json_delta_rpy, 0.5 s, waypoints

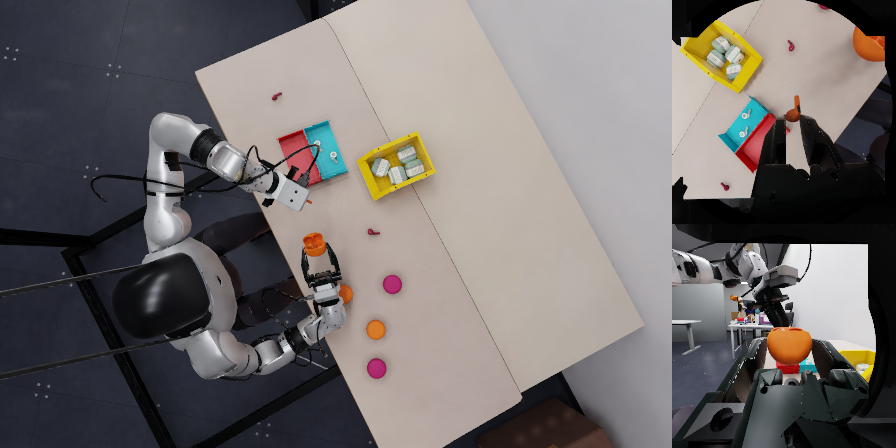R 257 -25 153, 16 95 25, 99 -17 2, 49. L 274 104 157, 45 -31 -84, -77 -61 -19, 16. Camera 290 -60 1077, 3 8 -100, 92 -40 0

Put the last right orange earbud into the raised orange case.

{"right": {"position": {"x": -0.1, "y": 0.0, "z": -0.1}, "grip": 0.07}, "left": {"position": {"x": -4.2, "y": -73.0, "z": 52.0}, "rotation": {"roll": 14.0, "pitch": 17.0, "yaw": -27.0}, "grip": 0.11}}
